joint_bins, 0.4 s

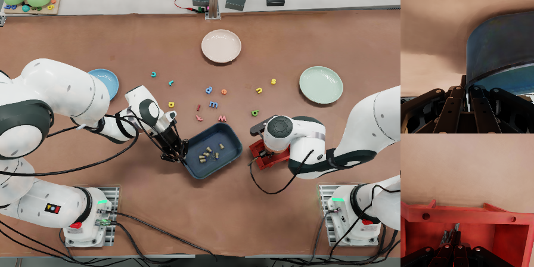R joints 26 7 29 -155 -27 150 54, 211 -237 28, 5 -20 -98, 42 -88 21, 1. L joints -14 17 -30 -145 -60 132 -17, 163 139 59, -60 -45 -66, 49 -86 14, 5. Camera -50 57 1034, 33 1 -94, -1 -100 -2

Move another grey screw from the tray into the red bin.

128 127 128 128 127 128 129 48 128 128 128 128 128 128 128 0
